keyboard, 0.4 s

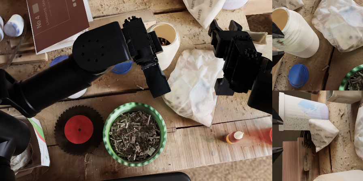R 247 630 382, 3 50 86, -100 0 3, 44. L 36 673 325, 14 93 35, -92 25 -30, 25. Camera 898, 0 96 29, 100 0 0

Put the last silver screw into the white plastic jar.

L> a20 f89 s28 k15 q26
